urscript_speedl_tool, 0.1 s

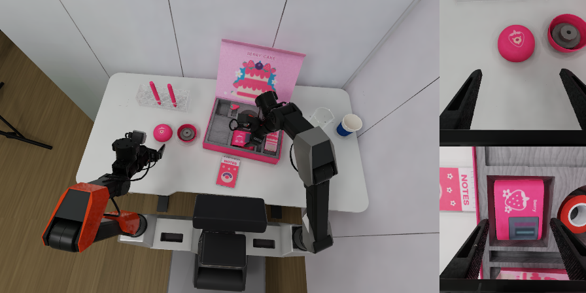R 129 822 388, -44 89 8, 19 0 98, 73. L -252 817 348, 17 55 82, 98 0 -21, 94. Camera 907, 2 92 39, 100 -2 0

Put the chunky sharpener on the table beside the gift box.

speedl(in_tool([-0.002, -0.003, 0.055, 0.00, 0.00, 0.00]), a=5) # right
rq_move(67) # right
speedl(in_tool([0.000, 0.000, 0.000, 0.00, 0.00, 0.00]), a=5) # left
rq_move(14) # left
